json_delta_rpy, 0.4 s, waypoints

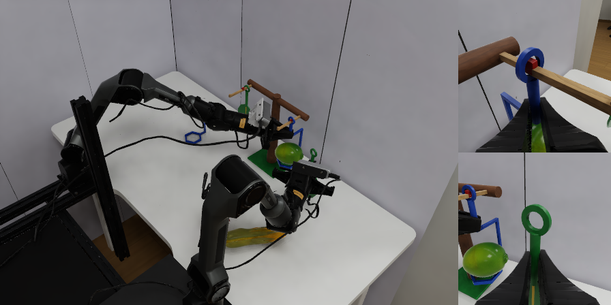R 414 -254 227, 93 36 -6, 36 -93 0, 8. L 478 -118 220, 68 -70 -24, -72 -70 0, 10. Camera -341 -748 1080, 50 54 -68, 74 -68 0

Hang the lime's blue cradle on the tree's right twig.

{"right": {"position": {"x": -0.4, "y": -0.7, "z": 0.3}, "rotation": {"roll": -0.2, "pitch": 0.0, "yaw": 0.1}, "grip": 0.00}, "left": {"position": {"x": 9.9, "y": -1.0, "z": -2.0}, "rotation": {"roll": -0.1, "pitch": 0.0, "yaw": -0.1}, "grip": 0.00}}
